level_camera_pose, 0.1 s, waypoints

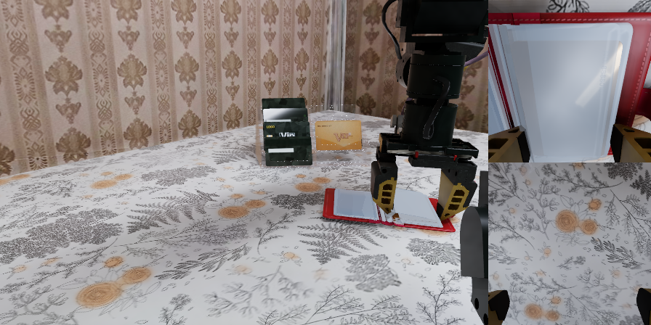R 365 57 723, -17 98 7, 45 1 89, 92. L 218 209 476, -2 100 -1, 98 2 -22, 57. Camera 228, 0 30 95, 100 0 0
R591514431483598507545501589092 L554552369498600499598502478057

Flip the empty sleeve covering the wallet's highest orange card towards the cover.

R591514431483598509545500589091 L556550369498600499596501473056
